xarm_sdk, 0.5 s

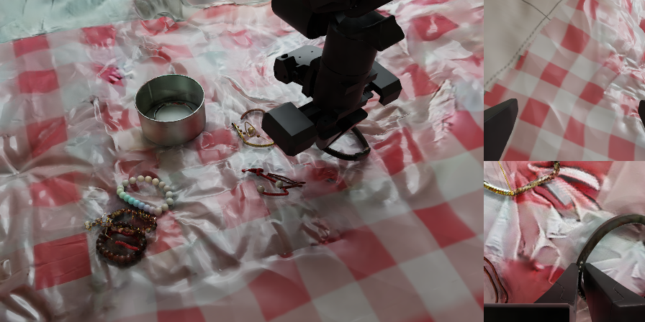R 353 -323 24, 5 0 -100, -9 -100 -1, 3. L 353 309 293, 78 1 -63, 1 -100 0, 86. Camera 125 16 465, 48 -41 -78, -64 -76 0
right.set_servo_cartesian([352.5, -323.1, 24.3, -179.5, -2.7, -5.4])
right.set_gripper_position(31)
left.set_servo_cartesian([352.8, 309.3, 293.2, -179.6, -51.0, 0.2])
left.set_gripper_position(850)

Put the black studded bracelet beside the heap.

right.set_servo_cartesian([351.6, -322.8, 20.2, -179.8, -2.3, -5.4])
right.set_gripper_position(216)
left.set_servo_cartesian([352.8, 309.3, 293.4, -179.5, -51.1, 0.2])
